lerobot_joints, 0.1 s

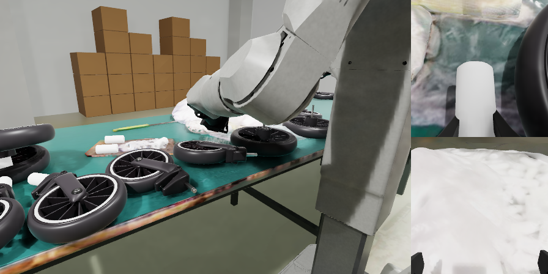R joints 30 -4 -4 127 -4 -25 1, 449 -254 217, 94 0 -33, 0 -100 1, 89. L joints -3 35 -25 -95 -3 14 51, 449 117 36, 19 -72 -67, -97 -24 -2, 22. Camera -177 736 294, 73 -61 -31, -64 -77 1
{"right_j1.pos": 30.5, "right_j2.pos": -3.8, "right_j3.pos": -3.7, "right_j4.pos": 126.6, "right_j5.pos": -4.4, "right_j6.pos": -25.2, "right_j7.pos": 1.0, "right_grip.pos": 99, "left_j1.pos": -2.7, "left_j2.pos": 35.0, "left_j3.pos": -25.2, "left_j4.pos": -95.4, "left_j5.pos": -2.7, "left_j6.pos": 13.5, "left_j7.pos": 51.3, "left_grip.pos": 24}

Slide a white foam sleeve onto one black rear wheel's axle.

{"right_j1.pos": 30.5, "right_j2.pos": -3.8, "right_j3.pos": -3.7, "right_j4.pos": 126.6, "right_j5.pos": -4.4, "right_j6.pos": -25.2, "right_j7.pos": 1.0, "right_grip.pos": 99, "left_j1.pos": -5.5, "left_j2.pos": 39.4, "left_j3.pos": -24.7, "left_j4.pos": -105.6, "left_j5.pos": -7.9, "left_j6.pos": 12.7, "left_j7.pos": 48.0, "left_grip.pos": 17}
